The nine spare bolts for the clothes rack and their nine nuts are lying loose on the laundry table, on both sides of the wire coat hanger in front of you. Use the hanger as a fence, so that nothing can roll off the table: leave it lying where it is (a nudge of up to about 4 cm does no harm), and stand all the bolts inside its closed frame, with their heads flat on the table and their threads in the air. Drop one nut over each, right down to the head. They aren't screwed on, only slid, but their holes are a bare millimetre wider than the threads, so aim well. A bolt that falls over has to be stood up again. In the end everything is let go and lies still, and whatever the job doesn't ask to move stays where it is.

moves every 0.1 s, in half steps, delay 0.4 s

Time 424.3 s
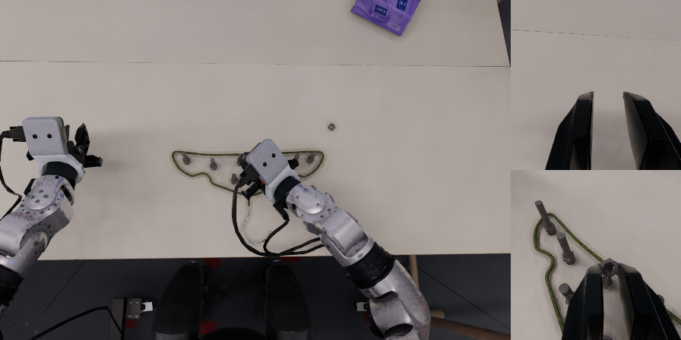C576 R499666296440552561572501570012e555639232 L427658305493548587600499509022e417621224

R493506505
R493508507
R495508507
R497506505495500497490
R498508502492500491490
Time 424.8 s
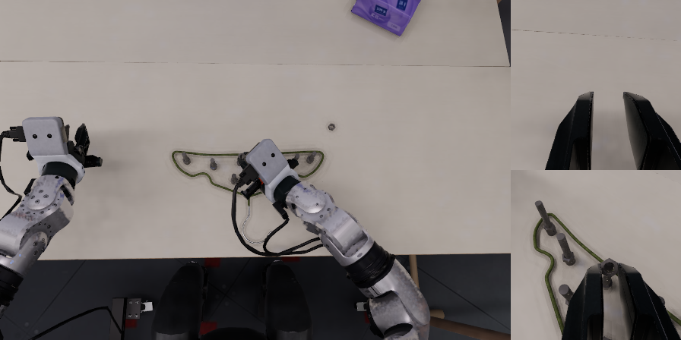C576 R499666296440552561571500570012e555639233 L427658305493548587600499509022e417621224

R502508498486500486490
R503510493481502483490
R503512493476502479490
R503510493472502478490
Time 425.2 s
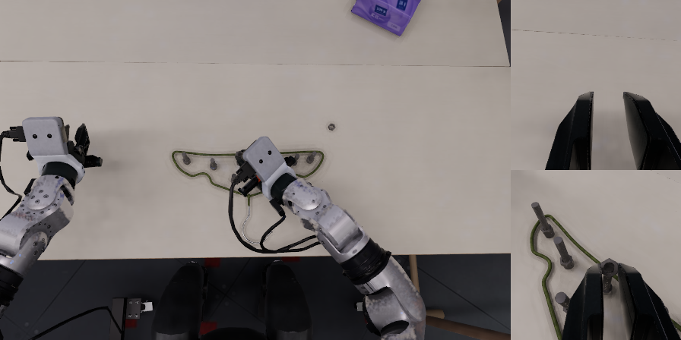C576 R498667297441553561571500570012e553639234 L427658305493548587600499509022e417621224

R505512495470502476490
R505514493468502475490
R505514493477502481490
R507512493486502490490
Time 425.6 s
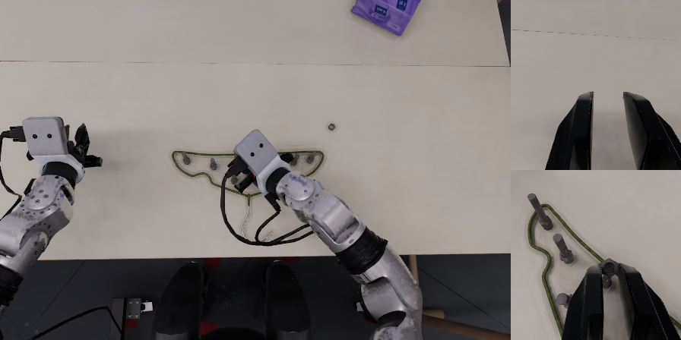C576 R497667297447564555571498570012e551636239 L427658305493548587600499509022e417621224

R507508495493502497490
R502502498
hold
hold
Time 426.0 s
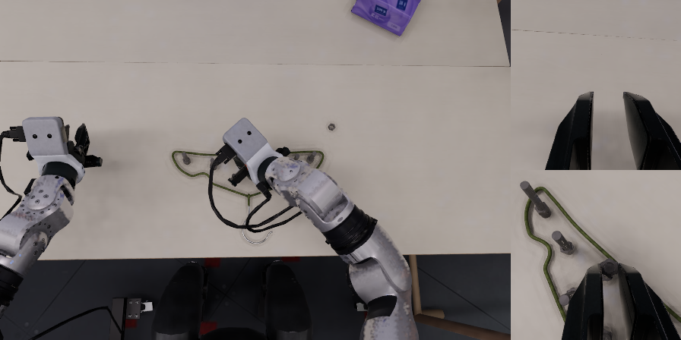C576 R497668297456577546571499570012e546630244 L427658305493548587600499509022e417621224

hold
hold
hold
hold
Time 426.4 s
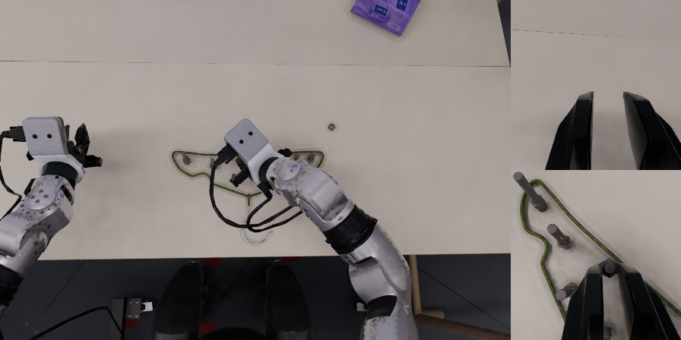C576 R498669297457578545572500570012e546630244 L427658305493548587600499509022e417621224

R500500500500500500514
R500500500500500500514
R500500500500500500511
hold
hold
